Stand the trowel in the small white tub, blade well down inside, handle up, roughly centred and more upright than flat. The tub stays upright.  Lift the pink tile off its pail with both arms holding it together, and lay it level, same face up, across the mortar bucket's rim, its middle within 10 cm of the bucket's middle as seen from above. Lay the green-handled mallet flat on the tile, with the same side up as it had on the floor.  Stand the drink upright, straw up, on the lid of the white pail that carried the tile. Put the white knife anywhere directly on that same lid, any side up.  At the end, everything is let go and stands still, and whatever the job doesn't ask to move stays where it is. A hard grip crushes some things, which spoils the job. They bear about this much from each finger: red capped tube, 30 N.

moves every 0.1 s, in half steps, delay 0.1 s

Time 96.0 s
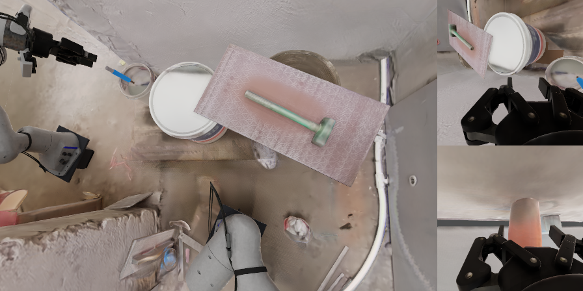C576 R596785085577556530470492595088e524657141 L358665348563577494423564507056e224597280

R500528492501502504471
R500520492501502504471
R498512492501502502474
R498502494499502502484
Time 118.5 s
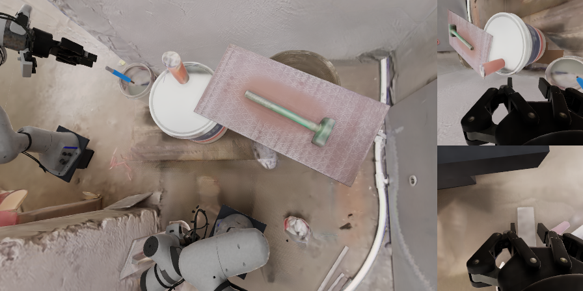C576 R414790173520596478445493417049e475663117 L358665348563577494423564507056e224597280

R496504501497500505500
R496504501
hold
hold
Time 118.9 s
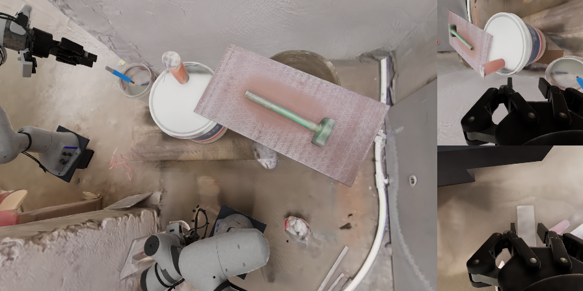C576 R414791173518596478445491417049e474663117 L358665348563577494423564507056e224597280

hold
hold
hold
R502498499500500500460
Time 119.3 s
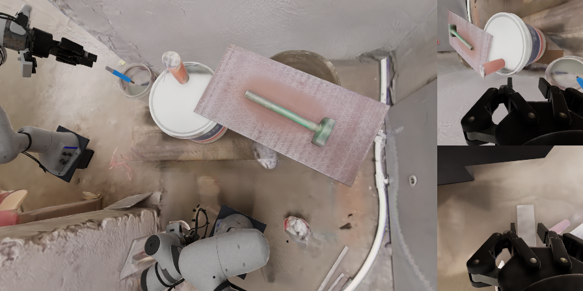C576 R414791173518596477445491417049e474663117 L358665348563577494423564507056e224597280

R502498499500500500460
R502498499500500500460
R502498499500500500464
R502498499500500500467
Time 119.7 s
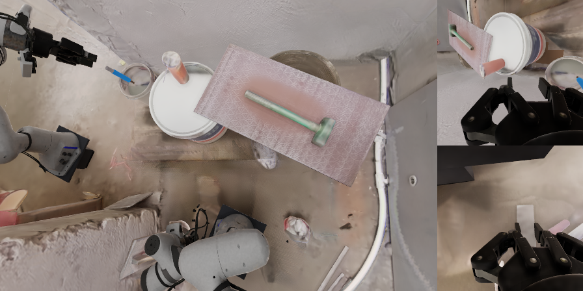C576 R414791173518596477445490417033e474663117 L358665348563577494423564507056e224597280

R502498499500500500467
R502478501500500500467
R502458501
R502420499506502498490
R505388495511502495490e560404529
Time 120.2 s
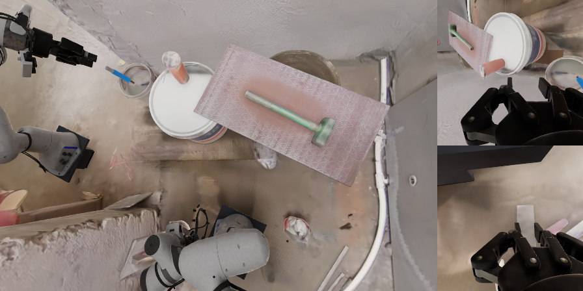C576 R413788173517596478445490417033e476659118 L358665348563577494423564507056e224597280

R505352486524510489490e596380548
R505330480534516487490
R508318490534524487490
R508316506530530490490
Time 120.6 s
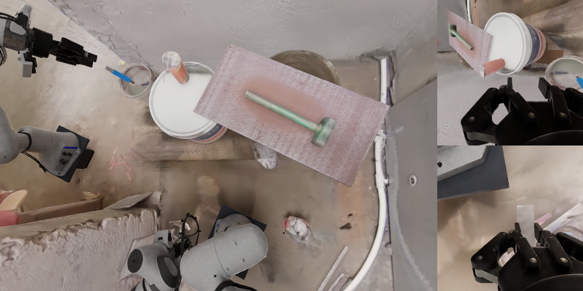C576 R411768173520597488442502418033e485649123 L358665348563577494423564507056e224597280

R511322539522536496490
R511328561510540499490
R513332577501542502490e545504519
R511332586497544505490
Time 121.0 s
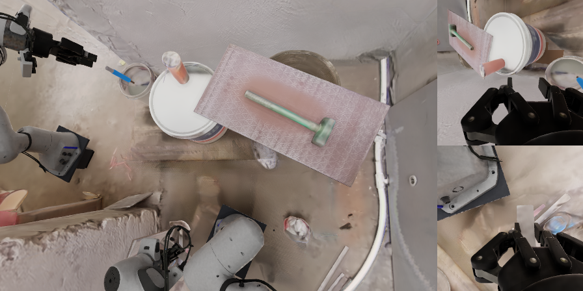C576 R410742178520598494430510429033e498638131 L358665348563577494423564507056e224597280

R511334590496542507490
R510334595498538507490
R513342608497532505490
R514348619497524503490
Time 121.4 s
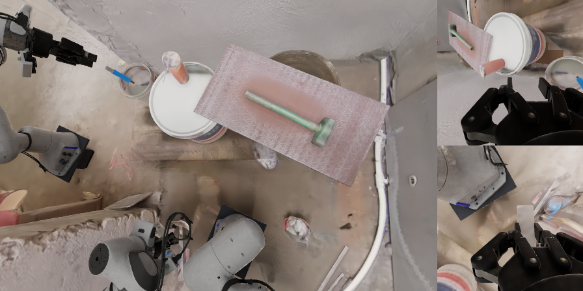C576 R411718195513598486416503445033e494635131 L358665348563577494423564507056e224597280

R518362632494510500490
R520374640493500496490
R525396649490488492490
R524412655485480490490
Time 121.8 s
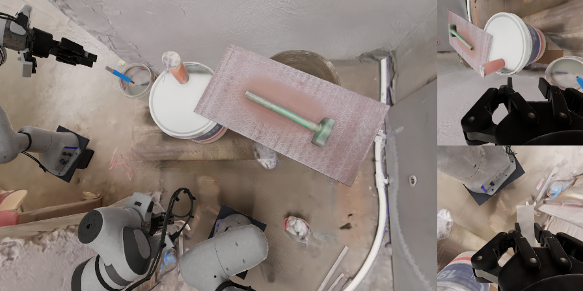C576 R414703215510598486414501448033e480629131 L358665348563577494423564507056e224597280

R523430664484470488490
R519444675484462488490
R517454680482458488490
R513458683482456488490
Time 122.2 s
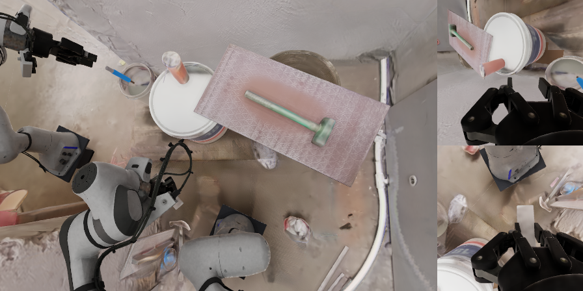C576 R420695242518597483425502434033e461610149 L358665348563577494423564507056e224597280

R511462688483456490490
R510464692485456490490
R504472696483456490490
R501478697483456490490
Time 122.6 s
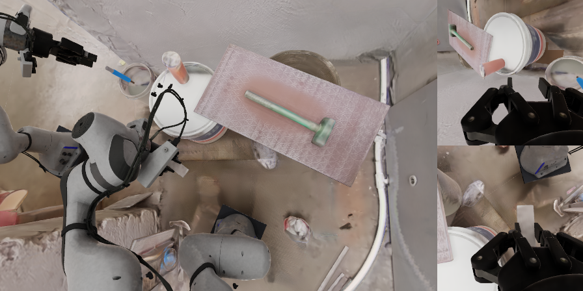C576 R423694265526595481440500420033e454597174 L358665348563577494423564507056e224597280

R489492692483456490490
R481502686481458491490
R476522660483466492490
R477538635486472494490
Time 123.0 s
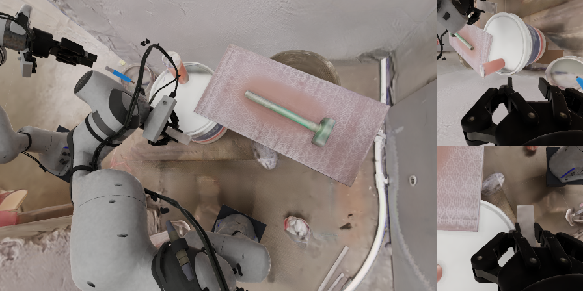C576 R422698294534592480462494408033e456594209 L358665348563577494423564507056e224597280

R487544597490484492490
R494542568494490493490
R500528546500496492490
R501516535506500492490
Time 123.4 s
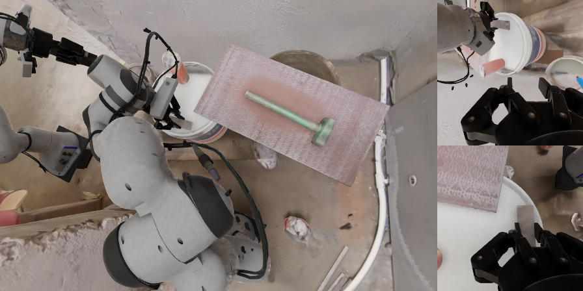C576 R421709303535590475469486406033e459598229 L358665348563577494423564507056e224597280

R502494529510502491490
R502492529512502492490
R503492526510502493519
R503492526510502493519
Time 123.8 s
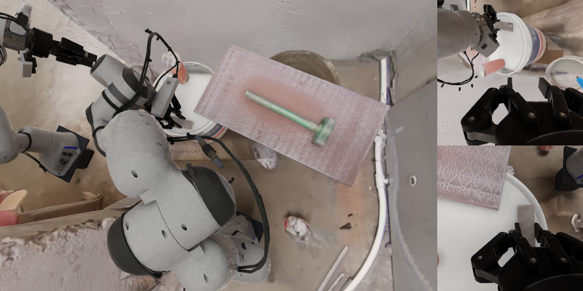C576 R421711304536589474470485406033e459600233 L358665348563577494423564507056e224597280

R503492526510502493519
R506492528510502493512
R508490529510502493500
R500500500500500500500
